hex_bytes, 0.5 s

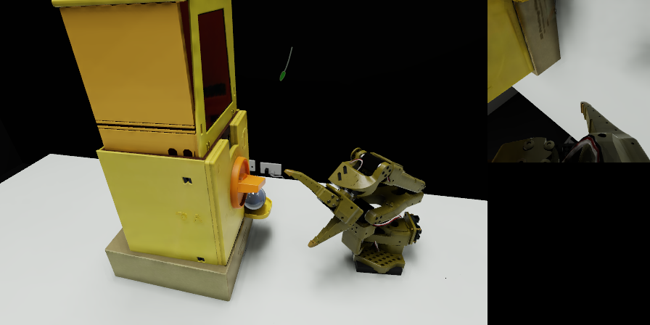R 85 351 354, -66 68 -32, 75 63 -21, 115. Camera 469, -3 51 86, 100 5 0

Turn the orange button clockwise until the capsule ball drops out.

done
